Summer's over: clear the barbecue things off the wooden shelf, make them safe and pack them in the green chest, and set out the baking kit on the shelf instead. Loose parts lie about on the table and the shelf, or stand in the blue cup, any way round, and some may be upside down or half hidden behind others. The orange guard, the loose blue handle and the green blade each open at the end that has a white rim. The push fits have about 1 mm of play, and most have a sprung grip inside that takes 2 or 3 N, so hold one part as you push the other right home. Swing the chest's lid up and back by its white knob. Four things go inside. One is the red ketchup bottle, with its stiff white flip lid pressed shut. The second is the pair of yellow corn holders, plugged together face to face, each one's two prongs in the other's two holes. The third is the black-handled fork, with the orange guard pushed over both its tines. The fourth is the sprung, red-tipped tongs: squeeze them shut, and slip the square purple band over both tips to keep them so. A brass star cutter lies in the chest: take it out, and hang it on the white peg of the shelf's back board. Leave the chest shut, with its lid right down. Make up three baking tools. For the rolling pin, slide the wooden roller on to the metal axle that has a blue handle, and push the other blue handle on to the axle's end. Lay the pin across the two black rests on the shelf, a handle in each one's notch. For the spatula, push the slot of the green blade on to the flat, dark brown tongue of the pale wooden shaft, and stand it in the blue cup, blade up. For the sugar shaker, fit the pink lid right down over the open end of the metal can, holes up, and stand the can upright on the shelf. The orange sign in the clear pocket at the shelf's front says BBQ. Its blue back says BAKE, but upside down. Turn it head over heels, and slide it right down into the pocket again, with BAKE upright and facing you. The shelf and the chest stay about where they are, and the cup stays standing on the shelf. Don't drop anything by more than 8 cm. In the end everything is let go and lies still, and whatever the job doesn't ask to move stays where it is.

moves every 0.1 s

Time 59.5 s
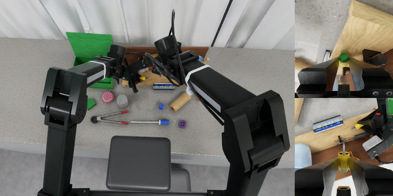C568 R514661347487586549406474521020 L492694353555581519467501594020

L502470491492495494490
R499500500500501502490 L504458479481488486490
R498500500500502504490 L506451467471483479490
R493502501499509518490 L506445459462479476490
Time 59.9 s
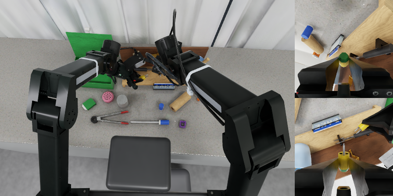C568 R514661348485585550408470524019 L493680345566574510454530584020

R488505500498516531490 L508442457458478475490
R484504500495520541490 L507452465464483480490
R479501500494520545490 L506464475472487485490
R479499497495514535490 L503480486485493491490
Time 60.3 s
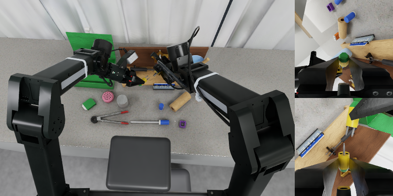C568 R509663347460576551439436547019 L495665334580560499450568554020

R481498494496508523490 L502489494494497495490
R486497495498503512490 L501493499499500497490
R490498495499501505490 L501493500
R494500496 L501493500
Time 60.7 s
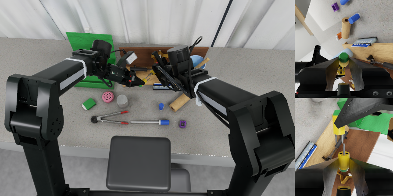C568 R505662346452570553452429552019 L496664333581558498451571551020

R497502497 L501493500
R499502497 L501495500
R499502497 L500496500
R499502497 L500498501
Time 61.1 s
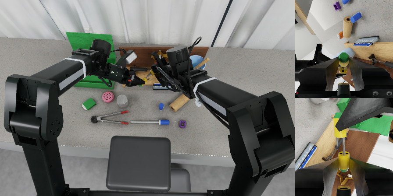C568 R505662346452570552452429552020 L496663333582557498452571551020

R499502498
R499502498
hold
hold
